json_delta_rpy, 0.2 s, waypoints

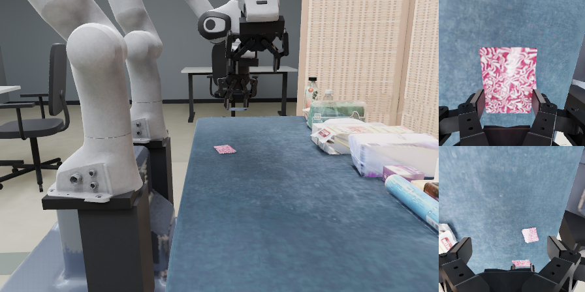R 360 -198 301, 3 46 -89, -100 0 -3, 85. L 328 118 159, -5 -6 -100, -98 -19 6, 53. Camera 265 -1096 366, 0 96 -28, 100 -1 -1

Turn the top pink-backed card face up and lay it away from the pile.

{"right": {"position": {"x": 8.2, "y": 16.4, "z": -12.3}, "rotation": {"roll": 8.4, "pitch": 0.3, "yaw": 0.5}}, "left": {"position": {"x": 12.7, "y": -7.0, "z": 18.5}, "rotation": {"roll": -10.0, "pitch": -0.3, "yaw": -1.5}, "grip": 0.15}}
